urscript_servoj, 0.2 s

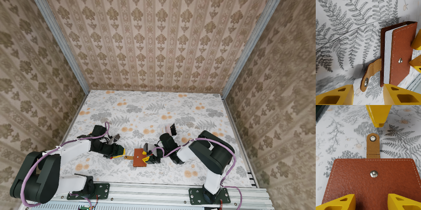R joints 42 104 30 38 -42 -26, 177 36 32, -6 90 -43, 100 7 -1, 30. L joints -11 75 29 -33 43 -13, 184 167 41, 4 -70 -71, 1 -71 70, 27. Camera -116 -40 837, 65 1 -76, 3 -100 1
servoj([0.7349, 1.8147, 0.5289, 0.6570, -0.7273, -0.4545]) # right
rq_move(174) # right
servoj([-0.1846, 1.3025, 0.4987, -0.5702, 0.7586, -0.2298]) # left
rq_move(180) # left

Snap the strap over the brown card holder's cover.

servoj([0.7408, 1.8502, 0.5405, 0.6917, -0.7047, -0.4473]) # right
servoj([-0.1872, 1.2918, 0.4989, -0.6115, 0.7626, -0.2343]) # left
